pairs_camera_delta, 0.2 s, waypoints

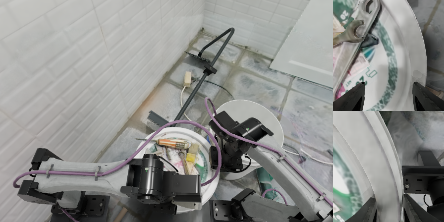R 176 201 700, -16 62 77, 98 16 8, 25. L 13 250 602, 20 45 87, -17 89 -42, 50. Camera 1077, 2 -55 -84

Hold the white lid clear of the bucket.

R: position x=-5 y=-21 z=+20 rotation rx=+5.8 ry=+1.5 rz=+0.0 grip=-25 | L: position x=-6 y=+3 z=+3 rotation rx=-0.6 ry=-1.9 rz=+1.6 grip=-1
